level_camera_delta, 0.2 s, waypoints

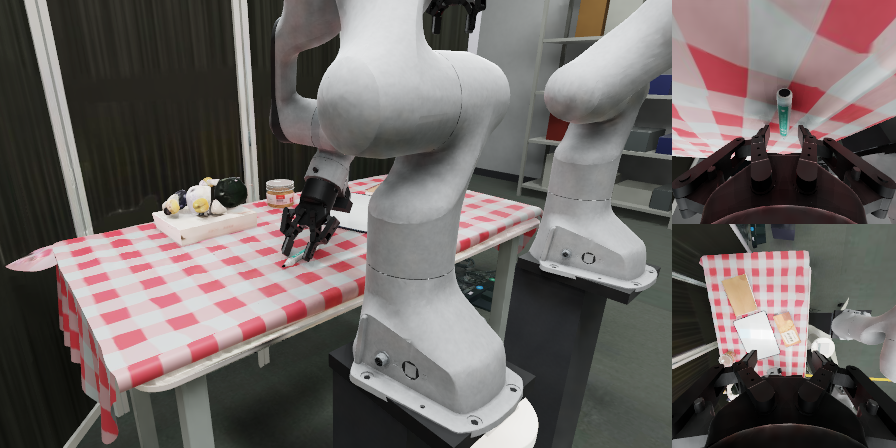R 269 -90 1085, -2 100 4, 63 4 -78, 85. L -81 355 836, -33 76 -55, 86 0 -51, 45. Camera 378, 0 33 94, 100 0 0

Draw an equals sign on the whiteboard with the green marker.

R500500500 L500500500500500500456
